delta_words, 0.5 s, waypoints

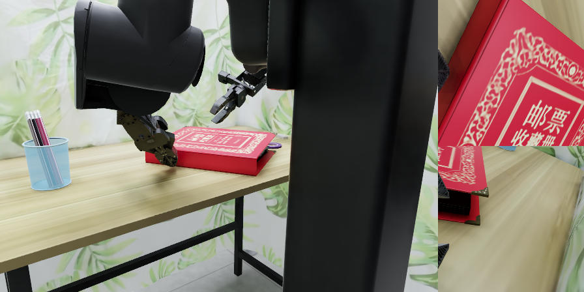R -17 188 1194, -65 53 -55, 9 76 64, 45. L -125 245 820, 26 70 66, 95 -31 -3, 0. Camera 269, 0 24 97, 100 0 0

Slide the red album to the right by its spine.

R right 0 close 1 L right 23 up 3 away 35 tipright 1
